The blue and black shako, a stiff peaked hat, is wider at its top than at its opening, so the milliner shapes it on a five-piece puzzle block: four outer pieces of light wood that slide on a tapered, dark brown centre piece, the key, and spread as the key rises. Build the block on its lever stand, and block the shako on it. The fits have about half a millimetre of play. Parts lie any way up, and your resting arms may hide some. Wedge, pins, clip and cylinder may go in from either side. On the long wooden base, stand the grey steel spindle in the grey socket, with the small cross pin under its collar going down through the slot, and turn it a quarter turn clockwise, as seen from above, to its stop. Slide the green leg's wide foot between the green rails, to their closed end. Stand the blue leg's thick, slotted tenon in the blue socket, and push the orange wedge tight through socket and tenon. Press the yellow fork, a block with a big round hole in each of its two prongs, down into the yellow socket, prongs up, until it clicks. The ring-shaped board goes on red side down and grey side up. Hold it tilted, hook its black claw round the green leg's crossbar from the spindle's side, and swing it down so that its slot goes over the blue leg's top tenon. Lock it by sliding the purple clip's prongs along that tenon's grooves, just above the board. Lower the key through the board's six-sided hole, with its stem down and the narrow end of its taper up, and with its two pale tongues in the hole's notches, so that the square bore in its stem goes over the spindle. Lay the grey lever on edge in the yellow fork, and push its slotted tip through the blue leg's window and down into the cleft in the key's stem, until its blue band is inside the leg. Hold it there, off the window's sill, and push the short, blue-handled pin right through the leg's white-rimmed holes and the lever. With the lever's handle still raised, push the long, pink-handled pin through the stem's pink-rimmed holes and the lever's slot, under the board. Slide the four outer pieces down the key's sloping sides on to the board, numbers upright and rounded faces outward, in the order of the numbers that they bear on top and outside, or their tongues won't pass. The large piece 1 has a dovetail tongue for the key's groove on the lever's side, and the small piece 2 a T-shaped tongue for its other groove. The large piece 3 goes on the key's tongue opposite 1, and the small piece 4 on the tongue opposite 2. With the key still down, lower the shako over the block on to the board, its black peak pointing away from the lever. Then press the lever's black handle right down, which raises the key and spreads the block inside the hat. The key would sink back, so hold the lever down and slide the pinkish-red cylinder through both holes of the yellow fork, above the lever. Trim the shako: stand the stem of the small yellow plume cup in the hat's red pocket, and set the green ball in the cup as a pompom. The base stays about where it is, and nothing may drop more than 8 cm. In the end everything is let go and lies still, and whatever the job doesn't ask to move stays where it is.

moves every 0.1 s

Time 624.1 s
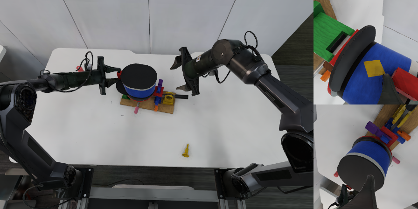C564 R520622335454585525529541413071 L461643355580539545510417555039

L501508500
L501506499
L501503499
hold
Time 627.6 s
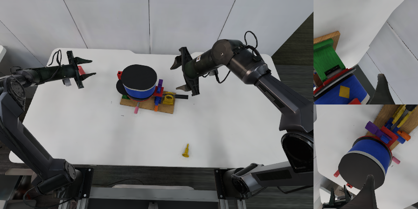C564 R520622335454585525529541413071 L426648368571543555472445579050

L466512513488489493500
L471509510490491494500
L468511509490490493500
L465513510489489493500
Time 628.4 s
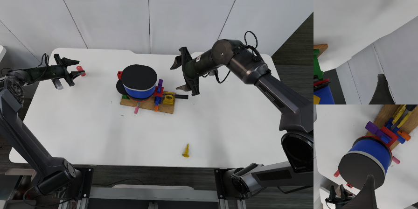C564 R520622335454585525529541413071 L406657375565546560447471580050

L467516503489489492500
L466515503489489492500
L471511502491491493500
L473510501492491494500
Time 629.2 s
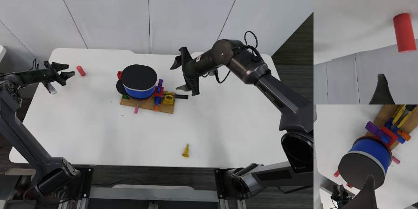C564 R520622335454585525529541413071 L391665376559549564430493571050

L487505500497496497500
L488505500497496497500
L487504500497496498500
L489504499497497498500
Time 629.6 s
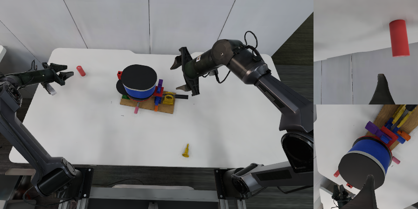C564 R520622335454585525529541413071 L388666377558549565427497568050

L491504501498497499500
L492504504498497499500
L494503503
L495502503
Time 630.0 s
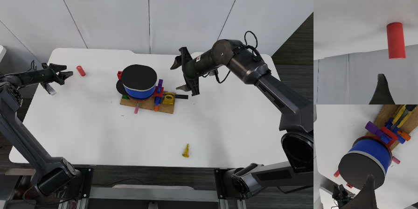C564 R520622335454585525529541413071 L387667377558549565425500566050

L496502501
L496502501
L496502501
L496502501
L497501500
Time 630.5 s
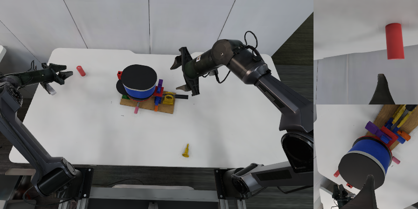C564 R520622335454585525529541413071 L387667378557550565425500566050

L498501500
hold
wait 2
L504504507500502500500
L508508514500504500500
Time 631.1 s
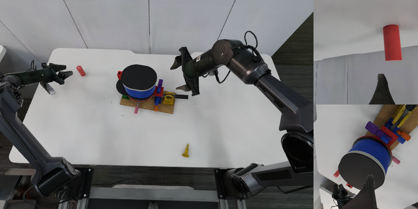C564 R520622335454585525529541413071 L386668379557550565425499566050

L513512519500505499500
L518512520500506499500
L517507513500506498500
L516507510500504498500
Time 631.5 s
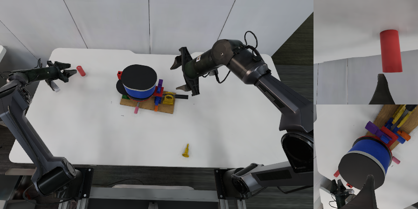C564 R520622335454585525529541413071 L388672385559550563427499569050

L515507508500503498500
L514508507
L513506506
L511503507
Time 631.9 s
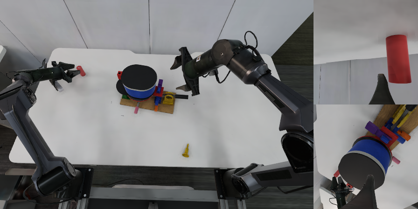C564 R520622335454585525529541413071 L392675386561550561429500570050

L509501508
L509501509
L508500507
L508500507
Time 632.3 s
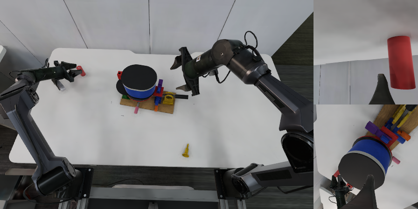C564 R520622335454585525529541413071 L393676388561550561429500571050

L508499508
L507498508
L506498506
L505498504
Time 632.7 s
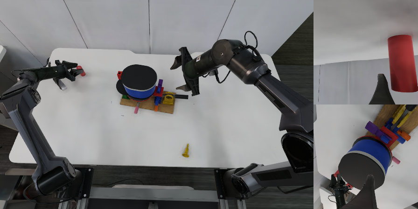C564 R520622335454585525529541413071 L394677389561550561429500571050

L504498503501499500460
L504498503501499500460
L504498502501500500464
L503498500500501500473
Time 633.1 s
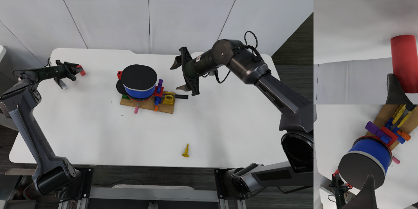C564 R520622335454585525529541413071 L395677390560550562428500570028

L502498500500501500473
L501498499500500500473
L500498499
hold
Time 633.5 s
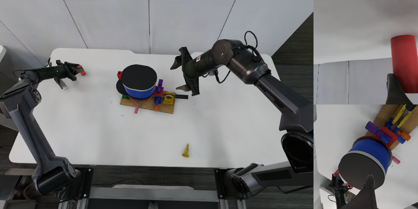C564 R520622335454585525529541413071 L395677390561550562428501570028

hold
hold
hold
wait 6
R509501505497502501500 L499493500
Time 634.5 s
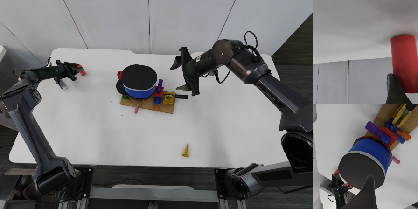C564 R520622335454585525528541413071 L395676390561550562428501570028

R519503510493505501500 L499487499
R530499515491507502500 L501478499500501499490
R537495517491509502500 L504473498
R536492516491509503500 L506473497
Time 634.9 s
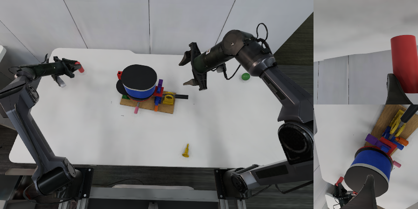C564 R529621341454586522520534408071 L395669390560549563428499570028

R533491520495509504460 L513470496499503496490
R531491525498510505460 L520468495499504495490
R530491528501510506460 L526466494499505494490
R530497527500510508463 L529464494499504494490
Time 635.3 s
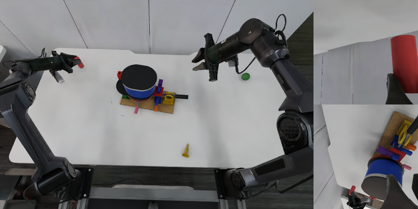C564 R540618349452584526507533406015 L400658389564547561431501572028

R530502524499510509476 L529463495499503494490
R529506522498509510494 L529463496499502494490
R520504515498506508500 L522473498500502495490
R511510507497504509500 L523474496499502495490
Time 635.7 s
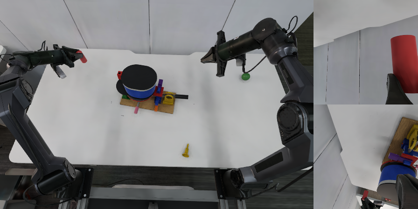C564 R548620356448580530494531405000 L408647389567544560432503574028

R504517501494502510500 L526473494499502495490
R502524497492501512500 L530468493498502495490
R502521497493501509500 L524474495499502496490
R496522491493499509500 L525475494499502496490
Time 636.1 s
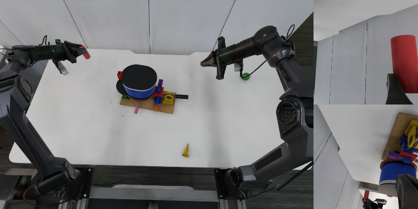C564 R549626356440576526489524404000 L416638387570542558434505575028

R490524487492498510500 L527475491498502496490
R486528484491498512500 L531472489498503495490
R490522488492499509500 L525478493499502496490
R489522487493499508500 L526479491499502496490
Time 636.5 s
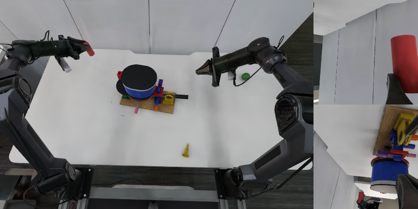C564 R545634351432571518490514402000 L424630384572541556436507577028

R486524485493499509500 L528479488498503496490
R482528481492499510500 L532476485497503496490
R486522486494500507500 L525481489498503497490
R489522491496502505500 L526482487498503497490
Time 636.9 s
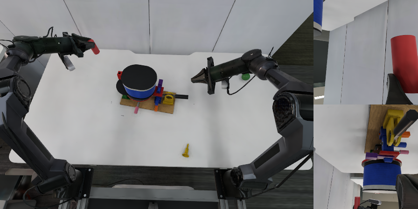C564 R541641346426566512489506401000 L432623380575540553439509579028

R489525493497504503500 L528482485497503497490
R487530493497505502500 L533479481497504497490
R490524494497504501500 L526484486497503497490
R492520494498503501500 L525486484497504498490
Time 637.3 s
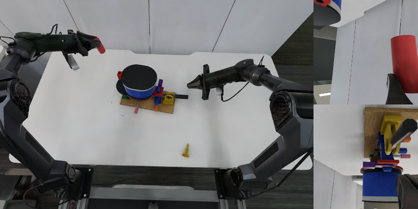C564 R538649344426566514485503401000 L441616375578539550442512581028

R493518494 L527487481497504498490
R493521492498502500500 L532485476496505498490
R494516493 L525488481497504499490
R496513494 L525490480497504499490
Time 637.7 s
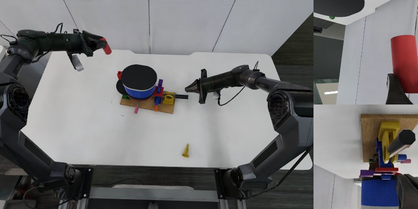C564 R537654342427566514483502402000 L450611369580538546446514583028

R496510495498501500500 L526491477496505499490
R496511495 L531489473496506499490
R496509495 L524492480497504499490
R497506496 L523493477497505500490
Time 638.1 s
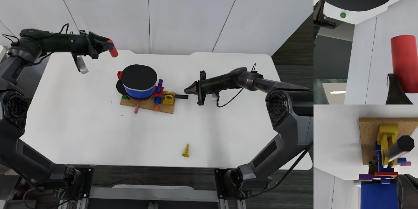C564 R536656341427567514482502402000 L459607362583539541451516586028

R498504497 L524494474496505500490
R498503497 L528493469495506500490
R498503497 L522495476496505500490
R498503497 L521497475496505501490
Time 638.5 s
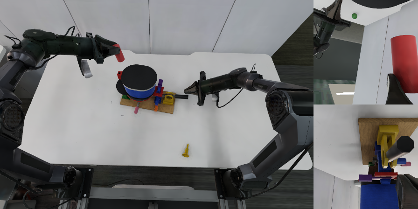C564 R536657341427567514482502402000 L467604353585540535455518588028

R498503497 L522498471496506501490
R499502498 L526498465496507502490
L520499474496505501490
L519500473496505502490
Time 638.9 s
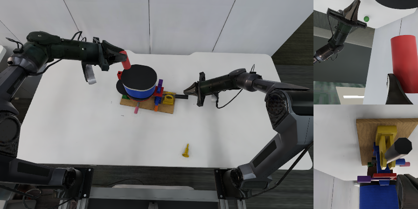C564 R536657341427567514482501402000 L474603344586542528461519590028

L519502469496506502490
L522502464496507503490
L516502473497505502490
L514504472496506503490
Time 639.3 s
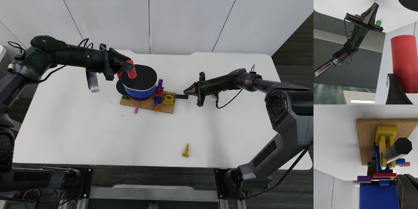C564 R536657341427567514482501402000 L480602333587544521468520592028

L515506469496506504490
L517507462496508505490
L513506471497506503490
L511508471497506504490
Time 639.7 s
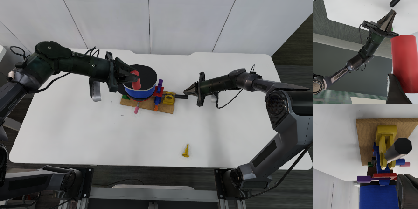C564 R536657341427567514482501402000 L485603323587548513474521594028

L511510467497507505490
L512511461497509507490
L509509471497506505490
L506511471497507506490
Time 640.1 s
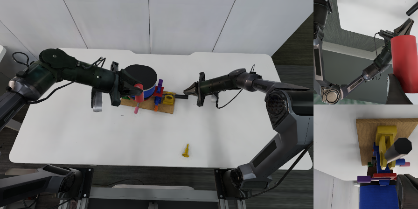C564 R536657341427567514482501402000 L489606312585553505482521596028

L505515467498508507490
L506517461498510509490
L504513470498507507490
L501515471499508508490
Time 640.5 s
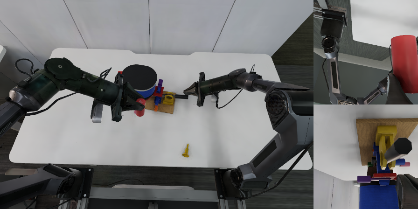C564 R536657341427567514482501402000 L490609300580559496490520597028

L500517470499509509490
L499518469500509509490
L499516475499507508490
L497514480500506507490
